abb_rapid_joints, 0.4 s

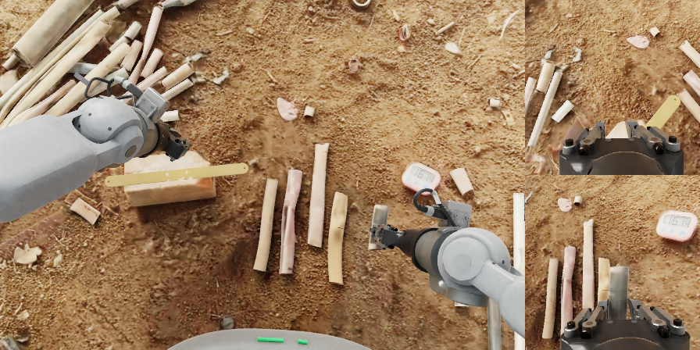R joints -31 37 -39 101 106 -23 36, 410 -154 135, 33 30 -89, 0 -95 -31, 27. L joints -5 -42 74 -76 -79 30 -1, 550 235 141, 34 -21 -91, -56 -83 -2, 27. Camera 125 35 1239, 32 3 -95, 11 -99 0
T_ROB_R: MoveAbsJ [-30.9,36.9,-38.7,100.5,106.2,-23.1,35.8], vmax, fine, tool0;
T_ROB_R: g_MoveTo 27.0;
T_ROB_L: MoveAbsJ [-4.5,-41.8,74.5,-76.1,-79.1,29.9,-1.2], vmax, fine, tool0;
T_ROB_L: g_MoveTo 27.5;

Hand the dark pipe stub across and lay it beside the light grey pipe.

T_ROB_R: MoveAbsJ [-33.1,32.2,-40.7,99.6,99.2,-23.4,41.1], vmax, fine, tool0;
T_ROB_R: g_MoveTo 0.0;
T_ROB_L: MoveAbsJ [-3.7,-50.1,85.7,-60.8,-55.6,19.4,0.4], vmax, fine, tool0;
T_ROB_L: g_MoveTo 27.0;
